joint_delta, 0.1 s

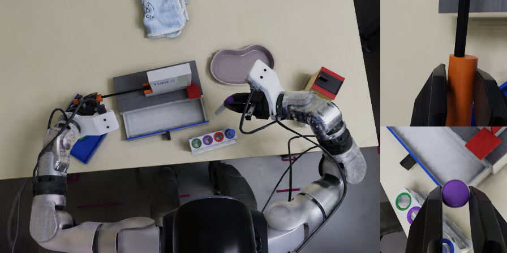R joints -53 -61 14 -11 80 74 28, 276 -74 168, 24 78 -57, 80 -50 -34, 16. L joints -15 78 -17 8 -2 -11 -33, 331 260 74, 69 -29 -66, -71 -10 -70, 18. Camera 114 31 921, 15 -1 -99, -7 -100 0

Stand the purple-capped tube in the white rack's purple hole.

R482496519401497513482484 L500500500500500500500482
